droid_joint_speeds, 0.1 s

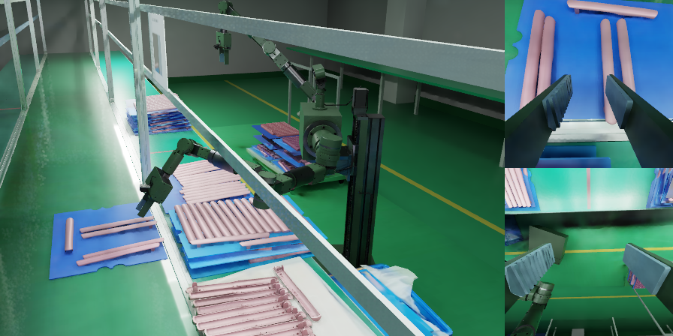R joints 46 80 -83 -3 163 131 -33, 555 -505 485, 0 0 -100, 35 -94 0, 86. L joints -9 37 0 -85 -67 75 -57, 763 589 98, 56 19 -81, 38 -92 5, 40. Torso joints 479. Base. Camera 315 2123 825, 3 -94 -34, -100 -3 0

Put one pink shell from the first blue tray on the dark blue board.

[0.00, 0.00, 0.00, 0.00, 0.00, 0.00, 0.00, 0.00, -0.11, -0.86, -0.40, -0.61, -0.42, 0.40, 0.30, 0.52, 0.000, 0.000, 0.000, 0.00]
